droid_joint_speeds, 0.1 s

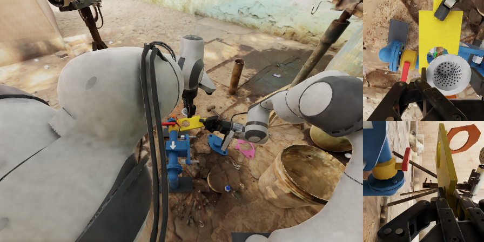R joints -16 40 10 -122 97 99 -74, 569 -116 311, 31 95 2, 0 -2 100, 13. L joints -78 31 54 -99 -26 116 -123, 547 -36 412, 1 2 -100, -97 -26 -1, 62. Camera 60 -12 919, 64 1 -76, 1 -100 -1

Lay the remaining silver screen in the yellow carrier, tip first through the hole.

[0.00, 0.00, 0.00, 0.00, 0.00, 0.00, 0.00, 1.00, -0.03, 0.01, 0.03, -0.01, -0.01, 0.02, 0.00, 0.74]
